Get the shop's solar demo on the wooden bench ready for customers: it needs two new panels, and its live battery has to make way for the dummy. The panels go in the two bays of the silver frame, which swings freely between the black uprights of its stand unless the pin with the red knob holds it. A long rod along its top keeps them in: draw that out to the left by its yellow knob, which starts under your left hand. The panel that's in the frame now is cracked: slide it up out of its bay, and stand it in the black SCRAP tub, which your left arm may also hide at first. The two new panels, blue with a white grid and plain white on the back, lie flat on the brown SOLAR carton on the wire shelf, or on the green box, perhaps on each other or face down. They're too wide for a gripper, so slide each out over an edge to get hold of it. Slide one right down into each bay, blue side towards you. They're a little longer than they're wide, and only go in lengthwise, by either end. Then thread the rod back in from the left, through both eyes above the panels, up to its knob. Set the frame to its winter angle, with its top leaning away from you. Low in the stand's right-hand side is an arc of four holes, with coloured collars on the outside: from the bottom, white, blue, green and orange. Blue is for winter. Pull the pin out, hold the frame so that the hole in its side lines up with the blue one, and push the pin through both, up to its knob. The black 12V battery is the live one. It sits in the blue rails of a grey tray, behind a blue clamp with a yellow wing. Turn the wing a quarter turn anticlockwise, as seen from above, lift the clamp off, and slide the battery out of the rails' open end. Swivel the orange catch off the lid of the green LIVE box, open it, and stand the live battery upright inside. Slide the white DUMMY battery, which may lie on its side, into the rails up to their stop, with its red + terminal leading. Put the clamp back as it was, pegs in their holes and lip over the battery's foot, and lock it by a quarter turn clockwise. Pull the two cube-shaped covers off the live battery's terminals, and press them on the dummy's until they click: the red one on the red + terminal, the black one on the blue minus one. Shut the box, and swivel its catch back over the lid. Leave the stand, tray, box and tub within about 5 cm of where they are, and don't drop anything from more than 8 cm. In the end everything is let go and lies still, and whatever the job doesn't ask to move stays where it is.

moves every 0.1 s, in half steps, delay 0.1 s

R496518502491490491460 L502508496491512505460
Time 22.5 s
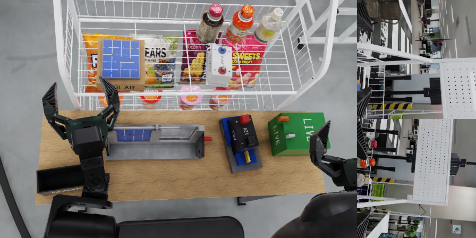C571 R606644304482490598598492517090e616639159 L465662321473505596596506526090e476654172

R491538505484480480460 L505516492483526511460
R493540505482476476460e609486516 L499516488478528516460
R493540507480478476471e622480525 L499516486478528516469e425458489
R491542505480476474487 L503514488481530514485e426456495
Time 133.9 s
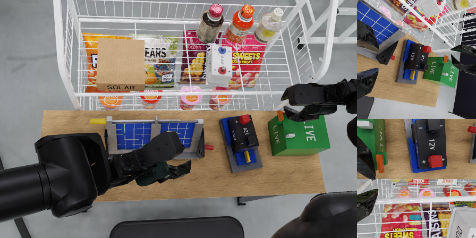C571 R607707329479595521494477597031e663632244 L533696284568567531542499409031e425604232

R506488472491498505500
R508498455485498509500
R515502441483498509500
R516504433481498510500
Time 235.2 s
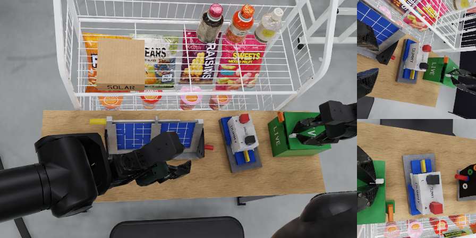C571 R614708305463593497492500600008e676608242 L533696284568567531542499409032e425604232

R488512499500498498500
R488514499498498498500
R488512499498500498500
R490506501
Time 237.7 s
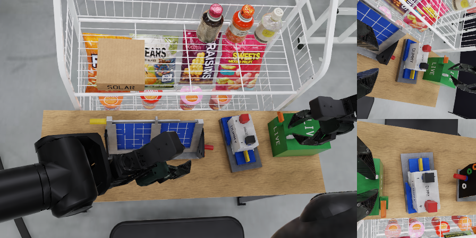C571 R609705308469595496489500599030e674611246 L533696284568567531542499409032e425604232

R456498544503484484500
R469498533501488490500
R488504519501496494500
R499508516501498494500
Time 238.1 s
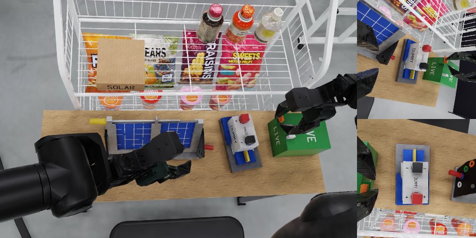C571 R601705314477597495479500598030e667616255 L533696284568567531542499409032e425604232

R495514510
R501518508
R506526503
R508532501
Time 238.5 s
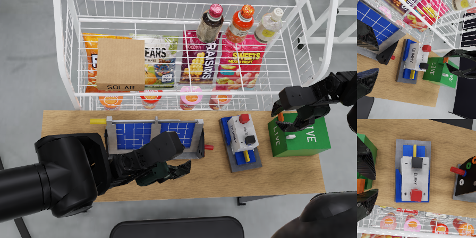C571 R599708316479598495477500597030e664618257 L533696284568567531542499409032e425604232

R518522504
R527508508
R533502511
R533502511
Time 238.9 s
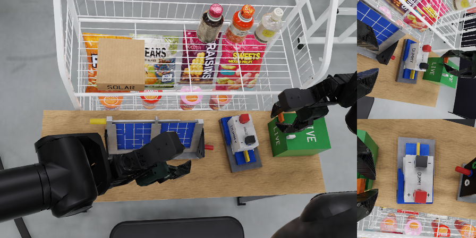C571 R601711316479598495477500597030e664619257 L533696284568567531542499409032e425604232

R523500508
R524500502
R522498498
R524500496
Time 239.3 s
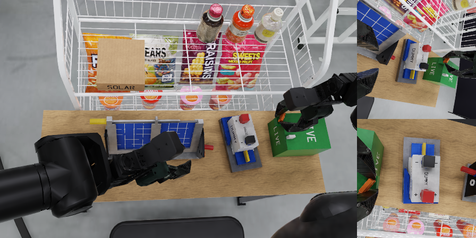C571 R605711317479598495477500597030e665618256 L533696284568567531542499409032e425604232

R514500495
R513500493
R515500489
R517500487e510502483
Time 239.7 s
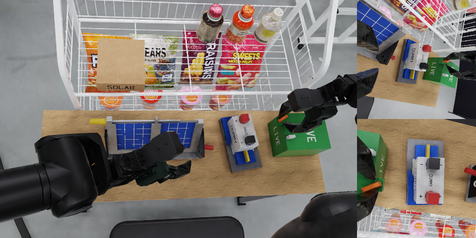C571 R607711317479598495477500597030e666617255 L533696284568567531542499409032e425604232

R513502491e505506488
R507502495
R506502497
R506502497
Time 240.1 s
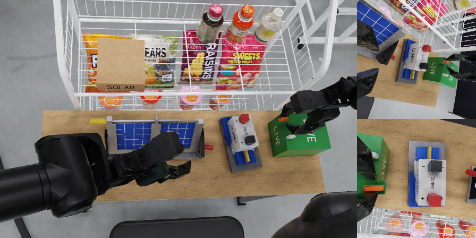C571 R609711316479598496478499597030e667617253 L533696284568567531542499409032e425604232

R506502497
R506502497
R506502497
R504502496
R504502498
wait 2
R504498504
R503496508
R501482510
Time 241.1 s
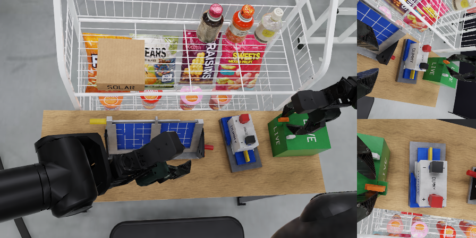C571 R609711316479598495478500597031e667617253 L533696284568567531542499409032e425604232

R499468510
R497462510
R495464510
R499466506
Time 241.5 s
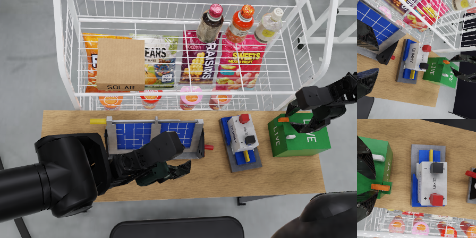C571 R611706316480598494478502598031e669615253 L533696284568567531542499409032e425604232

R504466502
R519448492
R532432483
R546418478
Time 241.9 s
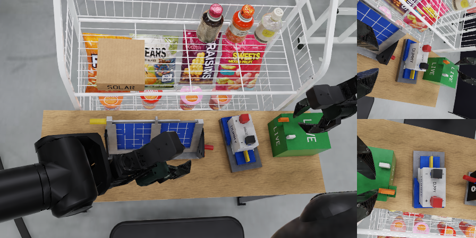C571 R615699313480598493478502598031e672611249 L533696284568567531542499409032e425604232

R547410470
R525442486506498503500
R500478502506498503500
R490496503
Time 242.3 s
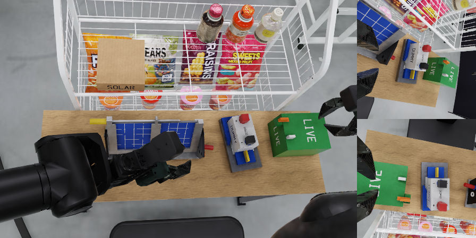C571 R623686308479598495479501598031e679601241 L533696284568567531542499409032e425604232

R494496503
R496496504
R495496506
R496498504
R496498504
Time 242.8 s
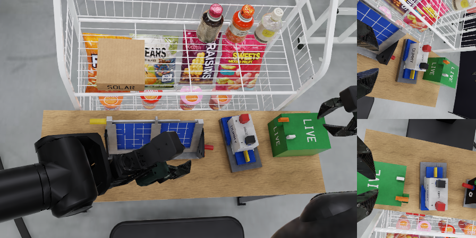C571 R622686308479598495478500598031e679601241 L533696284568567531542499409032e425604232

R498498502
hold
hold
hold
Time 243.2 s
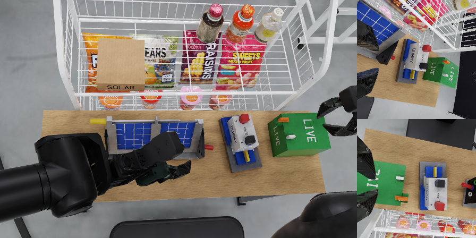C571 R622686309479598495478500598031e679601241 L533696284568567531542499409032e425604232

hold
hold
hold
hold
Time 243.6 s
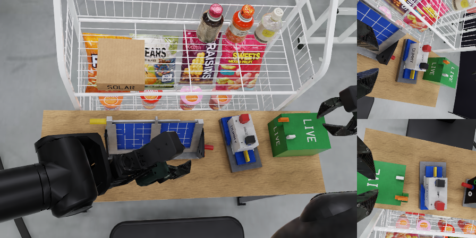C571 R622686309479598496478500598031e679601241 L533696284568567531542499409032e425604232

hold
hold
hold
hold
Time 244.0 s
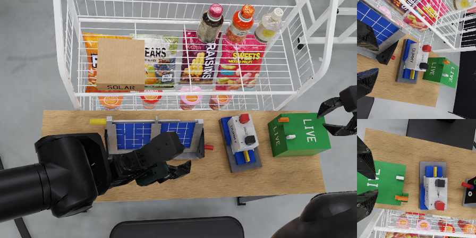C571 R622686309479598496478499598031e679601241 L533696284568567531542499409032e425604232

hold
hold
hold
hold
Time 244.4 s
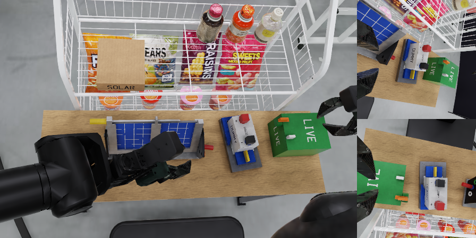C571 R622686309479598496478499598031e679601241 L533696284568567531542499409032e425604232

done
